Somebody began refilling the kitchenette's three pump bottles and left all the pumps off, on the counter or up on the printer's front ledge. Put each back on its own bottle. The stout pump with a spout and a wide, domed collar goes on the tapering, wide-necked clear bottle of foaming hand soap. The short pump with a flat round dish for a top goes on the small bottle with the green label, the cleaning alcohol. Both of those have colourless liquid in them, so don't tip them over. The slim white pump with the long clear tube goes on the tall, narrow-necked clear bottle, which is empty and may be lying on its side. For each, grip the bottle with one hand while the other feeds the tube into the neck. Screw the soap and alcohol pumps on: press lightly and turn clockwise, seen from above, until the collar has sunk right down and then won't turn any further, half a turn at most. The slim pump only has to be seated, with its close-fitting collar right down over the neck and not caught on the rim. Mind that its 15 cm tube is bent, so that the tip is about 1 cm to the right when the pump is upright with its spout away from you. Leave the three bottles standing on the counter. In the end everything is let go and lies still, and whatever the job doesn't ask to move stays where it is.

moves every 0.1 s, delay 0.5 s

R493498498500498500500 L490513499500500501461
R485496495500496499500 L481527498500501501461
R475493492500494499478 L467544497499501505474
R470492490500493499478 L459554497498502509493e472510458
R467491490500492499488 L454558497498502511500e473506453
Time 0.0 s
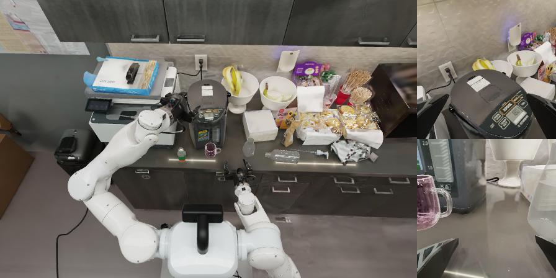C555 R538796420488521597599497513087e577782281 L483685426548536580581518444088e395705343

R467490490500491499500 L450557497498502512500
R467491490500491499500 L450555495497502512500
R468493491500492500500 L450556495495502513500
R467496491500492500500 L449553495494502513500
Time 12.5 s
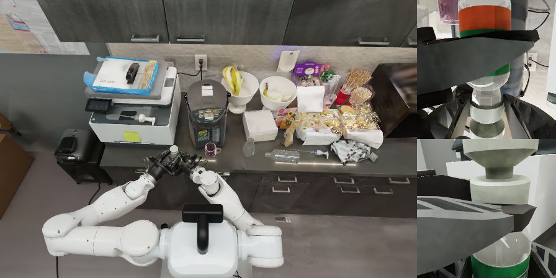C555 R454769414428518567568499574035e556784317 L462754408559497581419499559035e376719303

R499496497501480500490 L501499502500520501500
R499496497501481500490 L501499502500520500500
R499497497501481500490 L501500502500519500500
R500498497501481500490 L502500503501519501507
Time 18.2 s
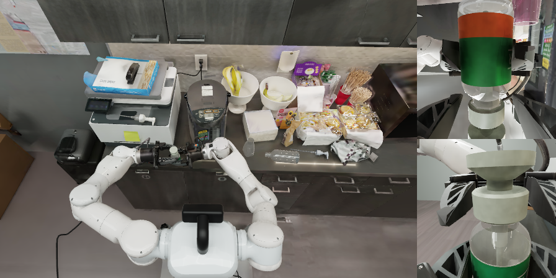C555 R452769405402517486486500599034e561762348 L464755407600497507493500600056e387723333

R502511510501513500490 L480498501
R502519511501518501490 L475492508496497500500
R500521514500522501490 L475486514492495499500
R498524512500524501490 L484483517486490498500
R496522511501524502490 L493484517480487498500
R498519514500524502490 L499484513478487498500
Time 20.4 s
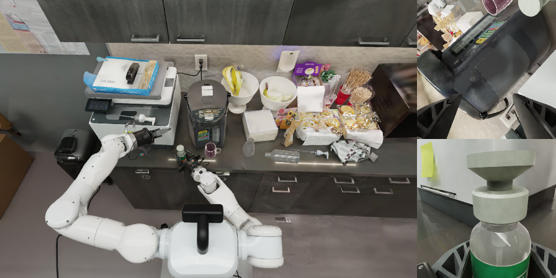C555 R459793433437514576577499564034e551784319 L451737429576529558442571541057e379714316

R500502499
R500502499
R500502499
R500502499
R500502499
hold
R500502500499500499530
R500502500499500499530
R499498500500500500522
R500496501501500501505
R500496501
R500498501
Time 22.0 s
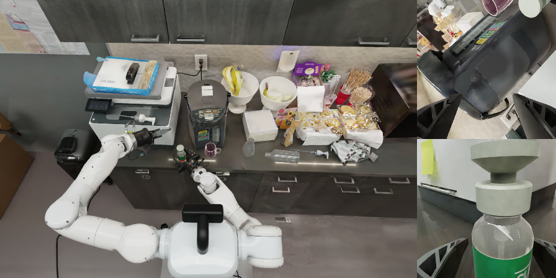C555 R459794432437514576577499564064e552784319 L451737429576529558442570541057e379714316

R527497473 L484492510486483494500
R531495472500504499500 L484490510486483495500
R532493473500508499500 L484491509486483496500
R537488473500513498522 L484490509485483496500
R544485473499518497522 L485489508485483497500
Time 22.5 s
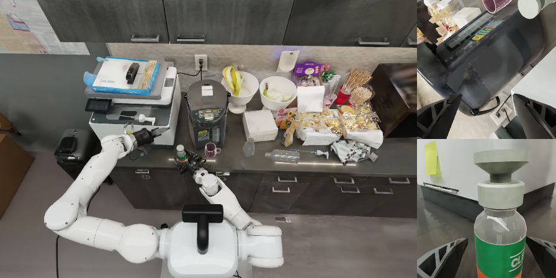C555 R462794428436514576576499564064e555785315 L449737431571533562441576528057e378714315

R551475479500521498513 L484488509485482499500
R555469485501522498500 L484488509485482499500
R561472495501523498500 L486487509485483500500
R563478499501523500500 L486487508485483502500
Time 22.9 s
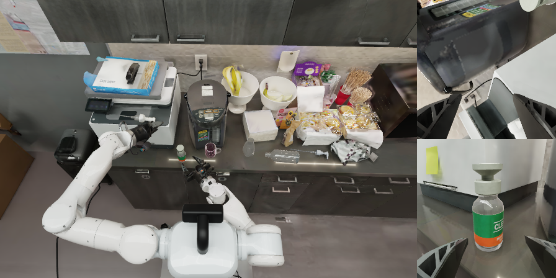C555 R475792418443516581582497558068e564786303 L441736434556544570443582494057e378712314

R565493506501523501500 L487486508486482503500
R565505510501523501500 L487486508486482503500
R565515512501524502500 L488486508486482504500
R565520513500524503500 L488486508486481505500
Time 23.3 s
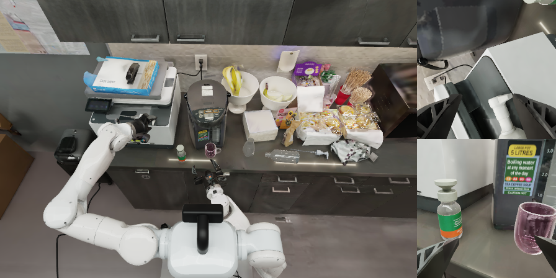C555 R493785411467518593594493534085e566786289 L434734437540558571449578464057e380710318

R565522514500524503500 L489491508487481505500
R565521515500524504500 L488494509487481505500
R547515517500516503500 L493499508490486505500
R531509518500509502500 L499502508494490504500e523481516
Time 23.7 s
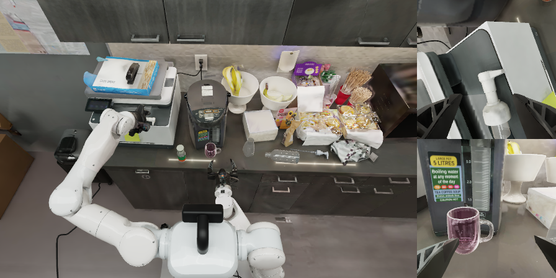C555 R523781413503516599600494498085e561786281 L425730440516577562462563432057e386702328

R515503511500504501500 L501503504497495502500e513487507
R505501504 L499499502
L500498501
hold
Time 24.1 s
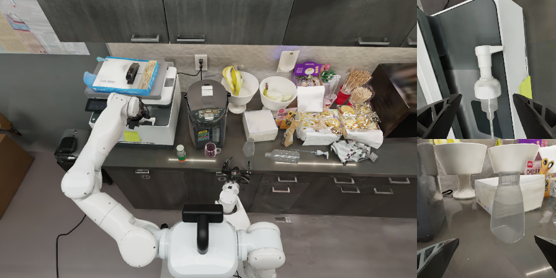C555 R547789418533517593594499466085e554788283 L419728442495588547480546413057e395694339

hold
hold
hold
hold
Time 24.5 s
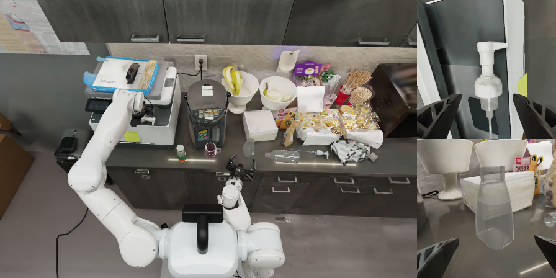C555 R553790421538518591592500461085e552788287 L419729444490589543484542410057e400690342

R506502514 L499509503500498500500
R511504528 L497518507500496500500
R513504532 L495524508499496500500
R513503532 L496521508
R514501533 L497519508e504498503
R515499532 L498517507e504497502
R513499528 L496512505
R511500525 L498509504
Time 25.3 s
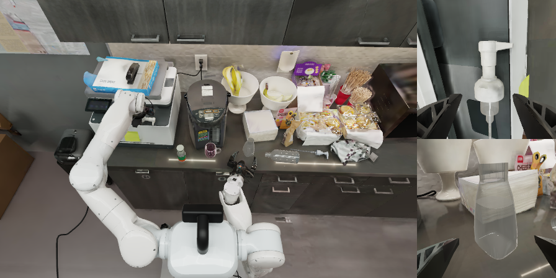C555 R556791428538518591592500461085e553788292 L418733445489589543487542410057e401690343

R507500515500500499460 L499507502500500500471
R503500505500500499460 L500504501500500500471
R501501500500500500460 L500502500500499500482
R500500500500500500475 L500502500500499500487
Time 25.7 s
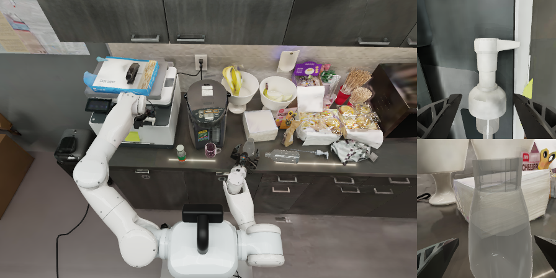C555 R560792439538518591592501461085e553788302 L417739448488590543488542410057e402691345

R500500500500500500475 L500502500500500500487
R500500500500500500475 L500502500500501500487
R500496500 L501493497
R500492500 L501485495
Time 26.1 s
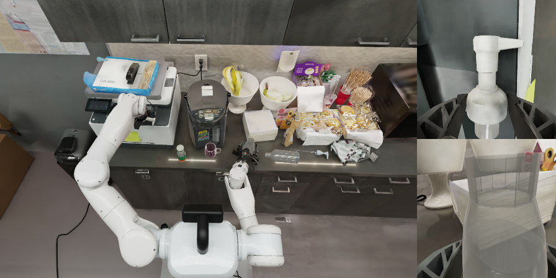C555 R563792446538517591592500461054e554787308 L417741449488589543489542410042e402692346

R500492500 L501485498
R501491501 L501485499e504488497
R501491501 L501485498e505487497
R501489500 L499483499
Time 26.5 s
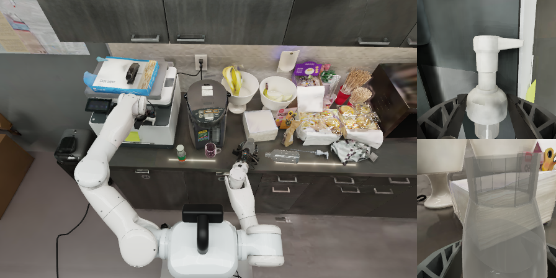C555 R563792446538518591592500461054e554787308 L417741449488589543488542410042e402691345

R500490500 L500487499
R500492500 L500490499
R500493501 L500490499
R500492501 L500490499e505490498
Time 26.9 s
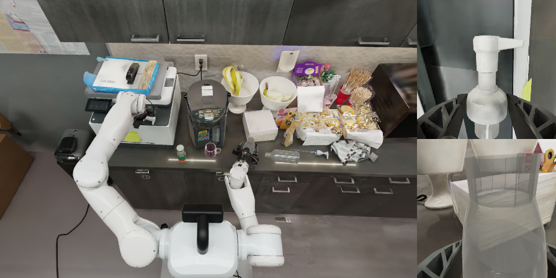C555 R563791446538518591592500461054e554787308 L418738448489590542488541410042e402689345

R500492501 L501489500e506489498
R501493500 L499490500
R501494500 L500494500
R500495500 L499497500
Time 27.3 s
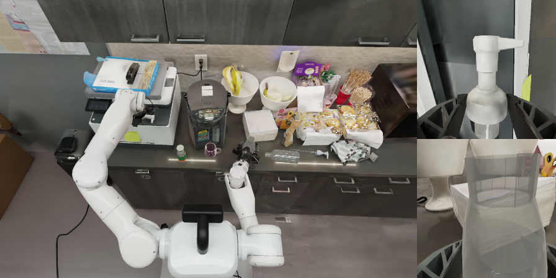C555 R563789445538518591592500461054e554787308 L418733447488590543488541410042e403687344

R500496500 L500498500
R500496500 L500498500
R500496500 L500498500
R500498500
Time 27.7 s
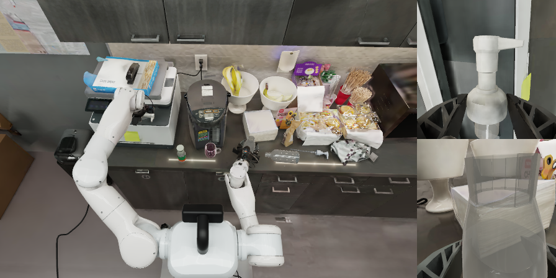C555 R563787446538518591592500461054e554787308 L418730447488590543488542410042e404684343

hold
hold
hold
R494492498500496500490 L509493497502499494490
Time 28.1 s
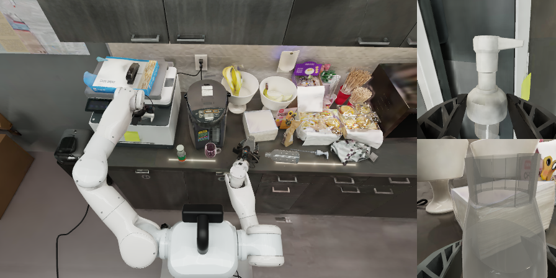C555 R563787446538518591592500461054e554787308 L418730446488589543488542410042e404684343

R488485495500492500490 L518486494504498487490
R477482489501487500490 L533486489506497480490
R468484484500484500490 L544492485507497475490
R463487481500483500490 L549498481507498474490
R463487481500483500490 L547501480507498474490
R462490481499483499490 L547501479506498474490
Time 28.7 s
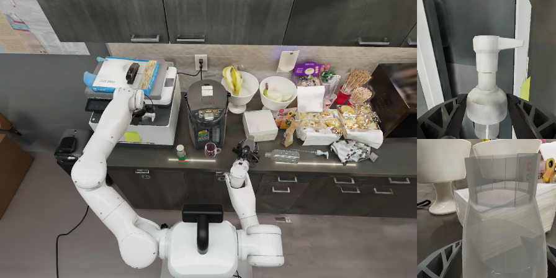C555 R561784445535518592593500464054e555787307 L421728446493589544492544410042e403684341

R463488481500483499490 L546500479505498474490
R463489480500482500490 L546497479505498474490
R464490479500483500490 L545496478504497473490
R464490478500483500490 L544494477503497473490
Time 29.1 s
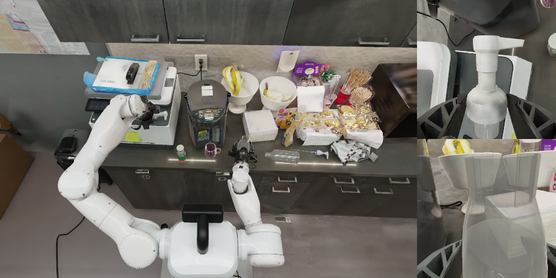C555 R549778440514517597599501485054e561787301 L439725440521582553512551415042e394689335

R463490478499483500490 L543494477503497474490
R464490479499483500490 L543492478502497474490
R463490479500483500490 L544492479501497474490
R462492482500483500490 L544491481502496474490
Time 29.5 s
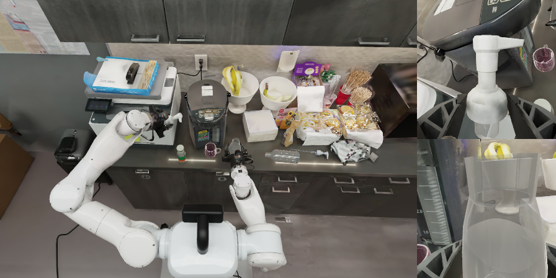C555 R534773432490517598600501510054e568786297 L459723431548564560535548420042e386699328

R461493485500483500490 L544492480501496475490
R460498491500483500490 L545494479500497475490
R459502496500483500490 L547494480501497474490
R468506499500487500490 L537502484500498481490
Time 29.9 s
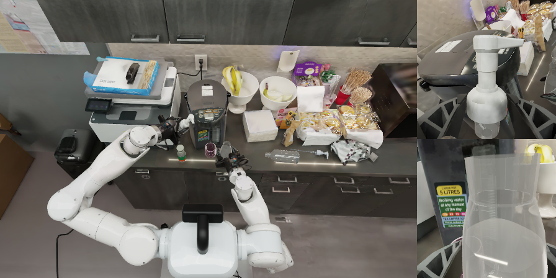C555 R519768424467518593594501533054e574784296 L477719423565539565556533424042e382707324

R478505500500491500490 L527511487499499488490
R489505500499496499490 L513507494499499494490
R497503501 L506505496
hold
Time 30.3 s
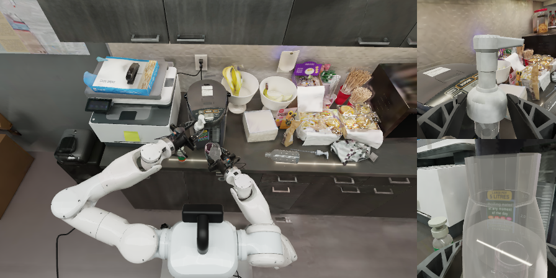C555 R502766419445517582583501555054e578782300 L494713416570511571570511429042e383711326

hold
hold
hold
hold
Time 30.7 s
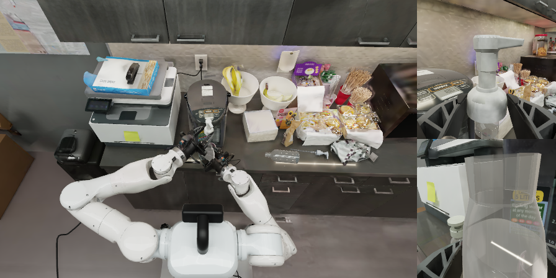C555 R495767419437517576577501564054e578781305 L503715412569500572572499431041e386713332

hold
hold
hold
L498505500
L497510500
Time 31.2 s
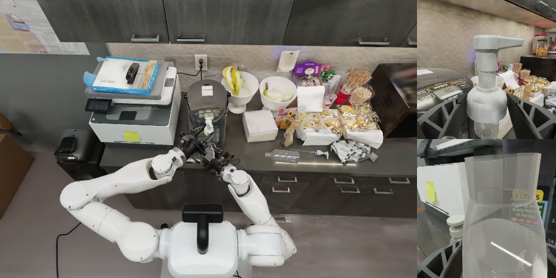C555 R495767419437518576577501564054e578781306 L503715412569501572572499431041e386713332

L497519500
L499524500
L500533500
L500535500
L500533501
L500519501
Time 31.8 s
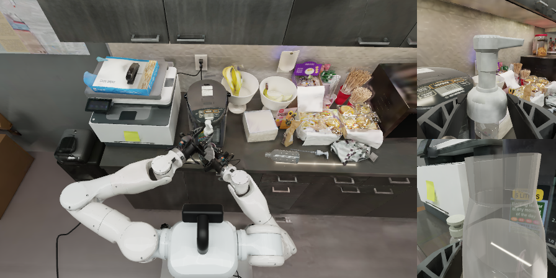C555 R495767419437518576577501564054e578781306 L502717412569500572572499431041e386714332

L500516501
L500515500
L500517500
L501514501
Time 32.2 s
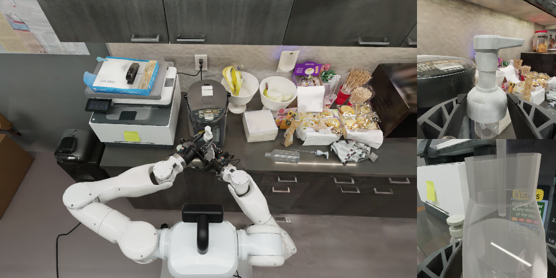C555 R495767419437518576577501564054e578781306 L502728411570500572572499430042e386717332

L500511501
L500510500
L500509500
L500510501
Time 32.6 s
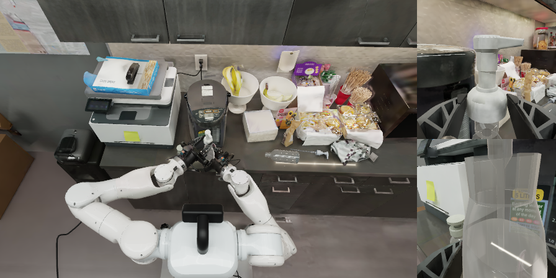C555 R495767419437518576577501564054e578781306 L502735411570500572572499430042e386719333

L500509501
L501506501
L501503500
hold
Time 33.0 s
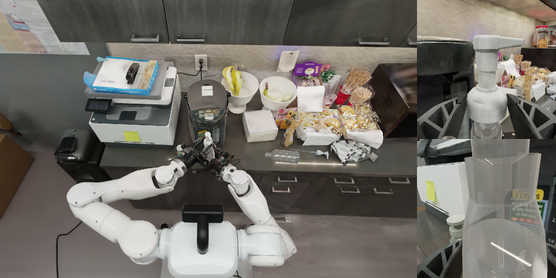C555 R495767419437518576577501564054e578781306 L502738411570500572572499430042e387720333

hold
hold
L500507500
L500512500502500500490
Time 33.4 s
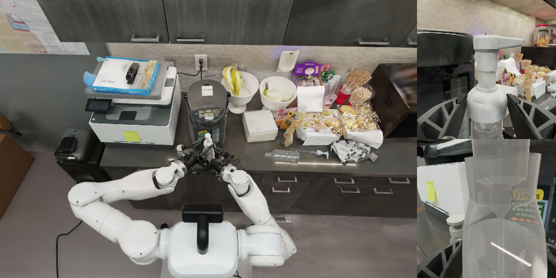C555 R495767419437518576577501564054e578781306 L502741412569500572572499431042e387721334

L499518500
L500521500
L500520500
L500517500
R498498498500491500490 L500512500499509500506
R495497495501483501490 L500511499498517501500
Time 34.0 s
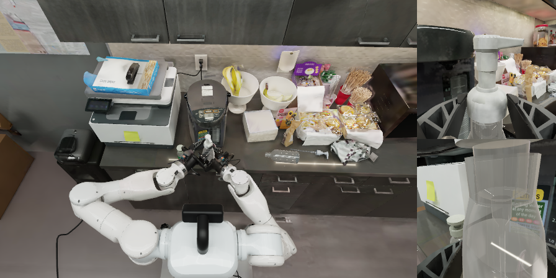C555 R495767419437518576577501564054e578781306 L502742411570499572572500430042e387722334

R496495496502481500477 L495505503499518501500
R497496497501481500477 L496503503499518501500
R498497497500481500477 L496502503500518501500
R500499497500481500490 L497502503500518501500
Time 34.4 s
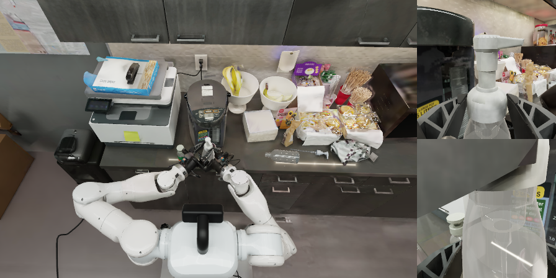C555 R494768419435519574575502566053e579781306 L503749411572497570570500428042e388724335

R501499498501481500490 L498502504500518501500
R502499499501482500490 L498502504500519501500
R502499499500482499490 L498502504500519501508
R503500499500482499490 L499502504500519501500
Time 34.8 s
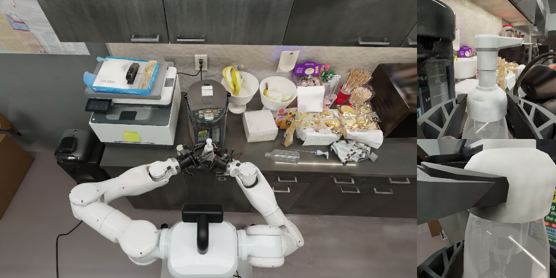C555 R492767416417518553554502584052e586775314 L503750410588498547547499412042e387722334

R503500499500482500490 L500502504500519501500
R502501498499482500490 L501502503500519500500
R502501502499490499490 L501502503500510500522
R503501505 L502502503500502500522
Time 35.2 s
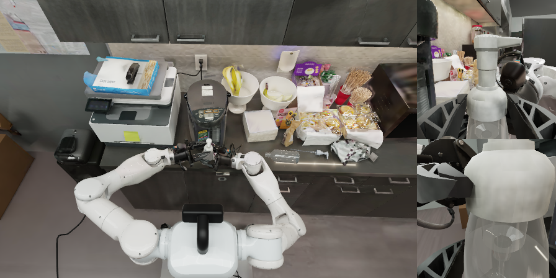C555 R490767412405517526527501596052e587769324 L502750410598499520520499402042e391722340

R501502501 L501500500500500500513
hold
hold
hold
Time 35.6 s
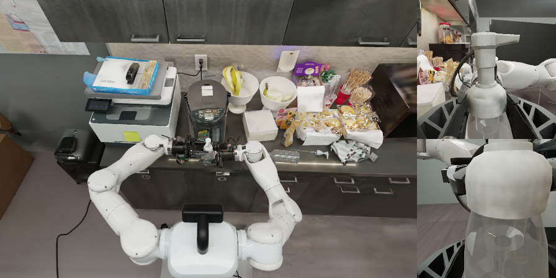C555 R490767410401517501501501600052e584764335 L502750410600499494494499400045e399724348

hold
R500500503500508500490 L504497501500492500500
R500500506500517500490 L507495502500484500500
R502500504500519501490 L503496497500481500500
R501499502500519501490 L499498497500481500500
R502499503500519500490 L497500497499481500500
R502498502501519500490 L497500498499481500500
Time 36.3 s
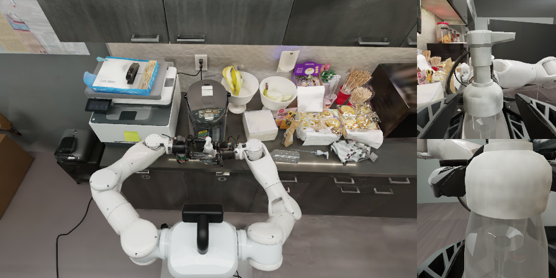C555 R491767411402518500500501600052e584763337 L502751410600499493493499400062e400724349

R503498504501519500490 L498500497500481500500
R502498503500519501490 L499501497500481500500
R502497502501519501490 L500501497499482499500
R503498501501519501490 L500502497499482499500
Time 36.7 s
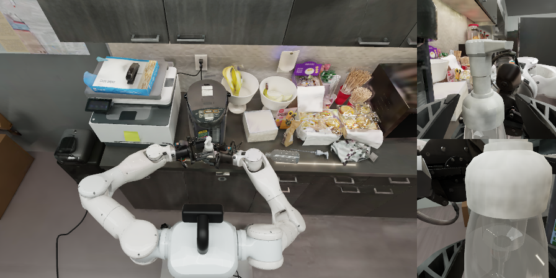C555 R491768415406518530531502595052e588769324 L504749412597499523523500403062e392722341

R503498502500519501490 L500503497499481500500e501510500
R503498502500519501490 L502503496499482500500e505511505
R501497500500511500490 L504501495499491499477
R498499496 L505501495499499500477
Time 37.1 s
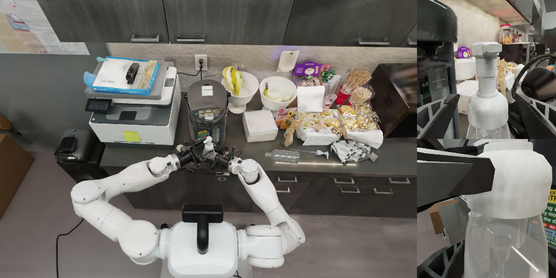C555 R493768418419518555556501583052e586775314 L503749413586499551551500414062e388722336

L501501499500500500486
hold
hold
hold
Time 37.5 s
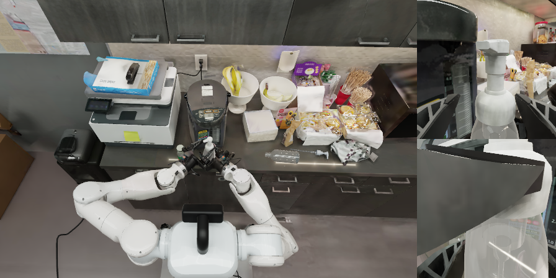C555 R495767420436518575576501565052e580780307 L502749414570499571571500430058e389724336

R498499497501492500490 L500502499499508500507
R495499495501483501490 L500502499499516500500
R496499496500480500490 L498501501500519500500
R497499497500481500490 L497500502501519500500
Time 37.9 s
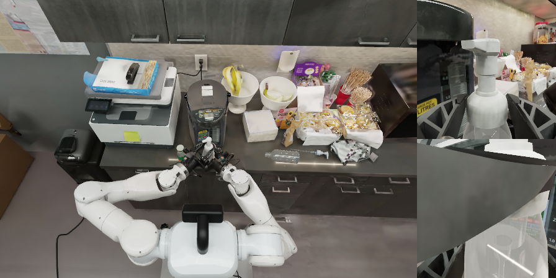C555 R495767419437518575577501564052e579781306 L503749413570499572572500430042e389725337

R499499498500481500490 L497499502501518501500
R499500498500481499490 L497500503501518501500
R500500499500481499480 L498499503500518500500
R500501498500481500482 L499499502500518500500
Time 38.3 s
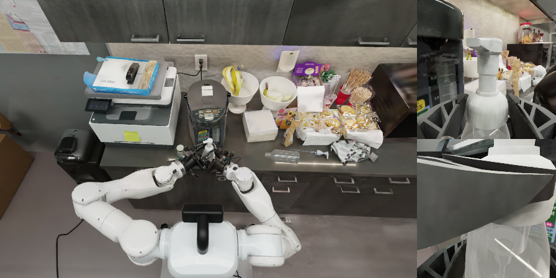C555 R493767417426517564566502575050e583778309 L504750411581499559559499419042e388724335

R501502497500482500484 L500498502501519500500
R502502497500482499486 L501498502501519500500
R501502498499481499488 L501498503501519500500
R501502498499481499490 L501498502500519500500
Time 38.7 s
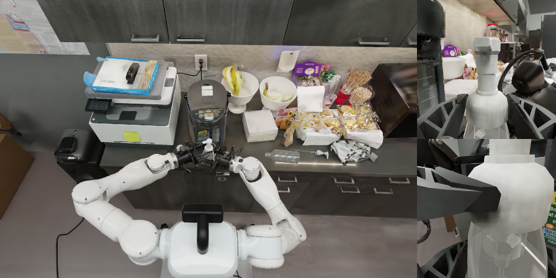C555 R491767414410517540541501591045e588772319 L504750411594499534534499406043e389723337

R501501501499490500490 L502499503500511500500
R502501504500498500490 L503499502
L502499499
L501499499
